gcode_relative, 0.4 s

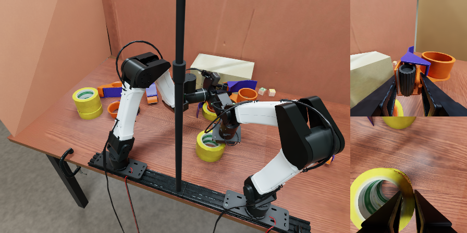R 223 -96 74, 37 7 -93, 23 -97 1, 22. L 402 -56 187, 56 -83 2, -83 -56 0, 40. Camera -396 -123 733, 70 26 -67, 35 -94 0

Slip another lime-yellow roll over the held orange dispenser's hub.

T1 G91 G1 X-9.1 Y3.1 Z104.9 A8.6 B-0.2 C12.5 S0.0
T2 G91 G1 X0.0 Y0.0 Z0.0 A0.0 B0.0 C0.0 S0.0
